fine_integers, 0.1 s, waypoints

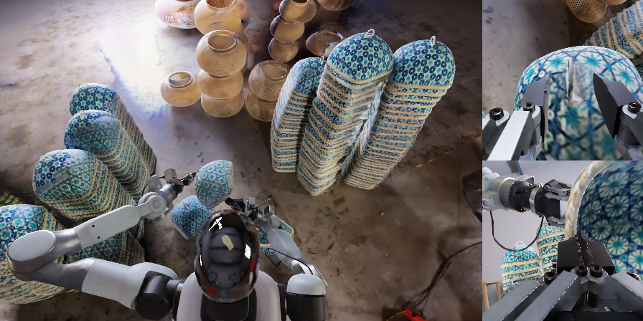R 435 78 494, 16 79 60, 97 0 -26, 2. L 512 224 556, 77 -29 -57, 14 -80 59, 35. Camera -92 -34 1604, 55 3 -83, 5 -100 0
43526,7836,49400,-8769,-5039,-13262,187,51223,22381,55552,23480,5264,10555,3485

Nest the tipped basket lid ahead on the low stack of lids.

43561,7836,49361,-8761,-5110,-13246,0,52539,21877,54430,23233,4792,10611,3392
